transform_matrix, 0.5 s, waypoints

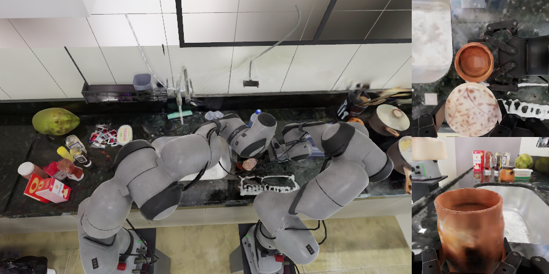R 383 -264 41, -7 96 -28, 100 7 0, 72. L 326 -272 156, 0 0 -100, 0 -100 0, 71. Camera -146 -29 1158, 53 -4 -85, -5 -100 1
right matrix: -0.017 0.998 -0.066 0.383 0.275 0.068 0.959 -0.264 0.961 -0.002 -0.276 0.041; gripper: 0.072
left matrix: 1.000 0.005 0.001 0.326 0.005 -1.000 0.004 -0.272 0.001 -0.004 -1.000 0.156; gripper: 0.071

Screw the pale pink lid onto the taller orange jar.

right matrix: -0.017 0.998 -0.065 0.383 0.275 0.067 0.959 -0.263 0.961 -0.002 -0.276 0.041; gripper: 0.032
left matrix: 1.000 0.010 -0.001 0.385 0.010 -1.000 0.004 -0.273 -0.001 -0.004 -1.000 0.137; gripper: 0.031
